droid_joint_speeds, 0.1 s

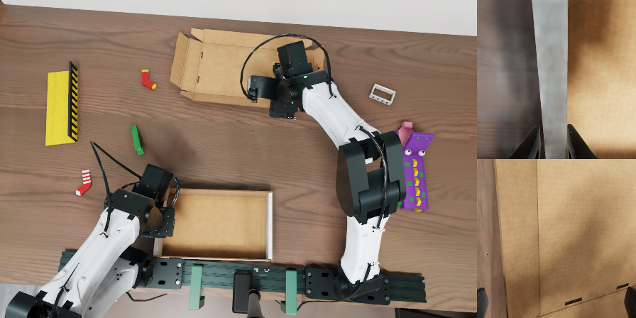R joints 22 123 93 -32 -3 -70, 485 -60 73, 42 20 -88, 90 -2 43, 90. L joints -16 59 23 -56 0 -16, 111 219 38, -1 0 -100, 2 -100 0, 18. Camera 10 23 925, 31 1 -95, 6 -100 1

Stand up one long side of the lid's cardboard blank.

[-0.02, 0.11, -0.15, 0.31, -0.02, -0.01, 0.01, -0.03, -0.04, 0.14, -0.08, -0.01, -0.04, 0.67]
